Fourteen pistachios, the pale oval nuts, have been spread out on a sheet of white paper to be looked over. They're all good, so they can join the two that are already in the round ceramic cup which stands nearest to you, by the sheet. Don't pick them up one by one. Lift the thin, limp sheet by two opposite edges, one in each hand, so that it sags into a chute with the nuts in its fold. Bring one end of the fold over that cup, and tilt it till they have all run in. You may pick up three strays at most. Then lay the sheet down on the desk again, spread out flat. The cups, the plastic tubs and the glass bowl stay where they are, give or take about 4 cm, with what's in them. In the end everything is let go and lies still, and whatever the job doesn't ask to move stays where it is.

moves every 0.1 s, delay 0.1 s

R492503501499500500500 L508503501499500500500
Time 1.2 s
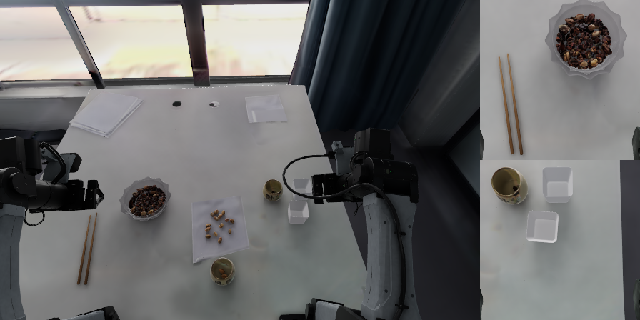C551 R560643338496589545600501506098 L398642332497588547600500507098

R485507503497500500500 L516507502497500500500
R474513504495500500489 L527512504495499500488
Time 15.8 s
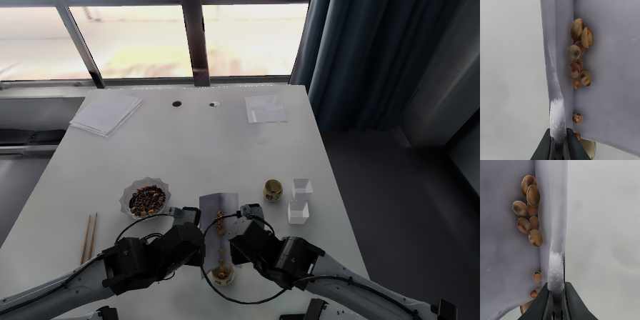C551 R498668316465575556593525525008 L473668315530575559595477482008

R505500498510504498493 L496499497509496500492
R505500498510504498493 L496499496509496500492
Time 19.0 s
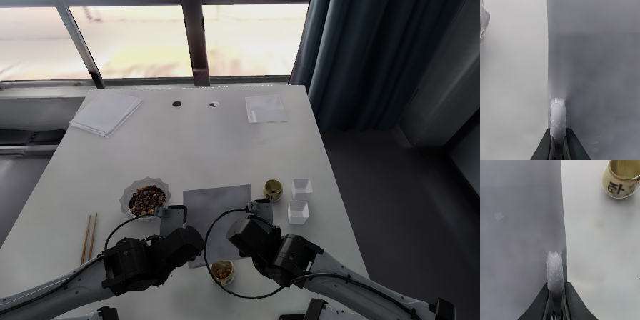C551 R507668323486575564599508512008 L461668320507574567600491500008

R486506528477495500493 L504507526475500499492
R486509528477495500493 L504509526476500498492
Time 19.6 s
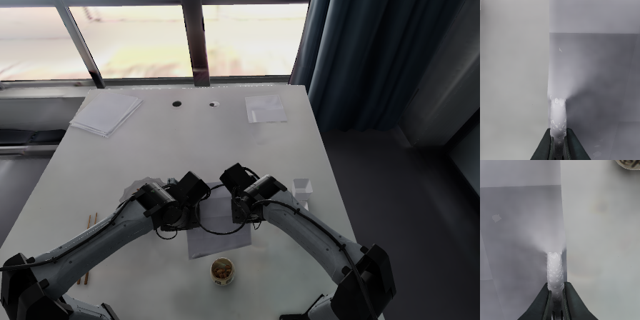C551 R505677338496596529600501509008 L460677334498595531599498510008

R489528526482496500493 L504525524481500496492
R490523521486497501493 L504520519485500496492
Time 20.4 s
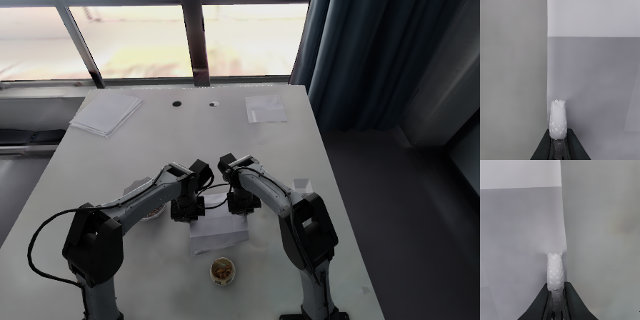C551 R503699349504600500599496512008 L458700344495600501599504514008

R497522502497499503493 L499520502497500497492
R497522499497500503493 L498521499496500497492
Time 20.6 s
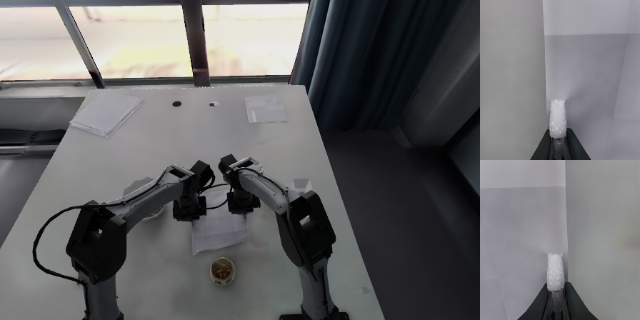C551 R503702351503600501599497512008 L459703345496600502599504513008

R498521499497500503493 L498519499496500497492
R498519499497500503493 L498518499496500498492
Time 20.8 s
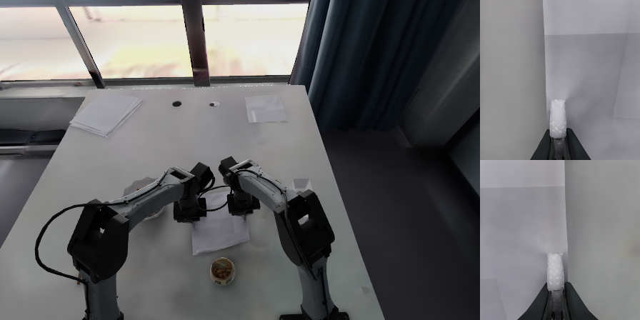C551 R503705351503600501599497513008 L459706345496600502599503513008

R498518499496500502493 L498517499496500498492
R498516499497500503493 L498515499497500497492
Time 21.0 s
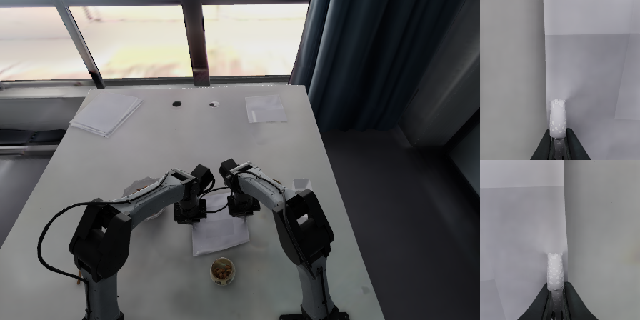C551 R503708351503600501599497513008 L459708345496600501599504513008

R497513499497500503493 L498512499497500497492
R498512499497500503493 L498511499497500497492
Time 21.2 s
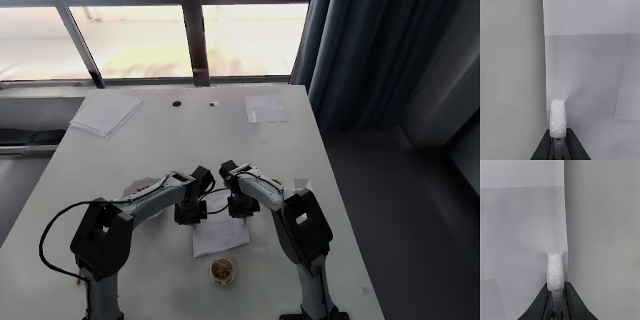C551 R503709351504600501599496513008 L459710345497600501599503513008

R497512500497500503493 L498511499497500498492
R498514499497500503493 L498513499497500498492
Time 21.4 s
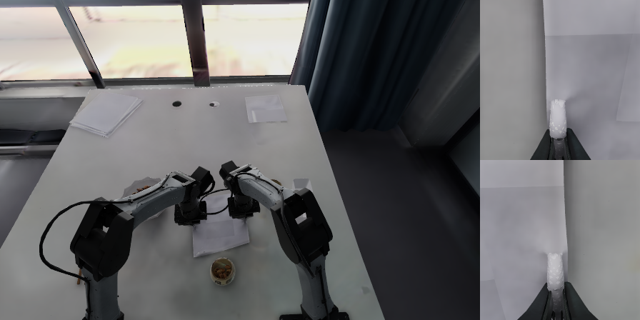C551 R503710351503600501599496513008 L458710345497600502599503513008

R498512499497500503493 L498511499497500498492
R498509499497500503493 L498508499497500498492
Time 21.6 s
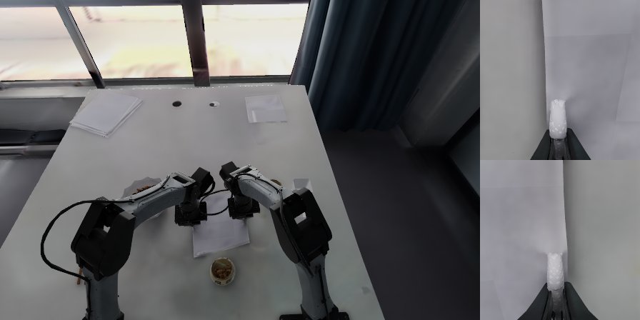C551 R503711351504600501599496513008 L458712345497600501599503513008

R497507499497500503493 L498506499497500498492
R496506499498500503493 L499505499497500497492
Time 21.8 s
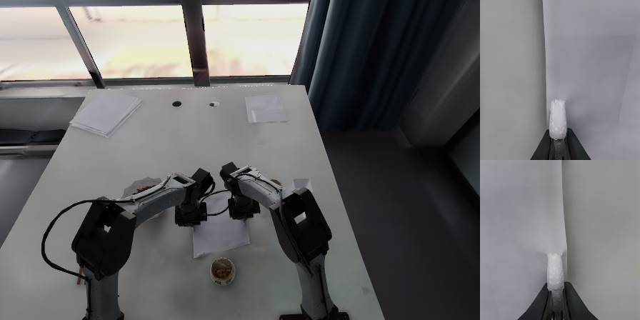C551 R503712351504600501599496513008 L458712345497600501599503513008

R497507499498500503493 L499505499497500498492
R498505499498500503493 L500503499
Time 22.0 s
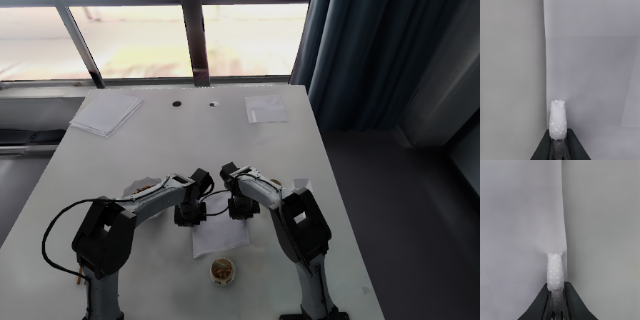C551 R503712351503600500599497513008 L458713345497600500599503513008

R498503499
R498501500
